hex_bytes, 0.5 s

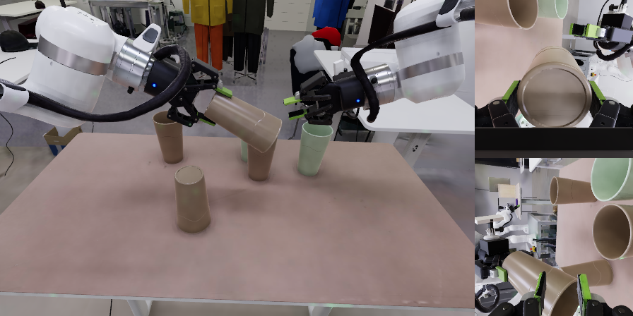R 143 296 593, -93 36 10, 37 93 3, 38. L -28 270 530, 88 47 6, 47 -88 3, 70. Camera 555, 2 61 79, 100 -3 0

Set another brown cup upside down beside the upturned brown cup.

8F795A90E3717A67F28A65B168C97FBBA8508AEA3F
